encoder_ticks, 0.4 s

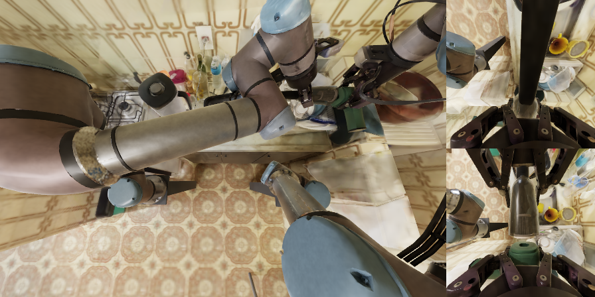R joints 60 -113 104 -80 -90 64, 343 -428 442, -1 0 -100, 100 -5 -1, 65. L joints 21 -69 78 -137 -104 18, 346 -312 446, -1 -64 -77, 100 -1 0, 55. Camera 52 -18 833, 25 1 -97, 1 -100 -1
2730,759,3228,1135,1029,2773,65,2291,1261,2938,493,868,2252,55

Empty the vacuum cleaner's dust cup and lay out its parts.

2730,759,3228,1135,1029,2773,24,2299,1232,2933,529,863,2260,15
